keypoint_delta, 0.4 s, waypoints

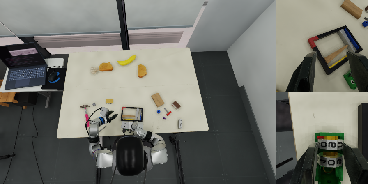R -76 1076 112, -49 87 4, 9 0 100, 33. L -170 983 200, 65 53 54, 75 -38 -54, 42. Camera 1104, 0 94 35, 100 0 0

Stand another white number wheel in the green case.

R500500499499499484501500514 L500500500503499497497502502
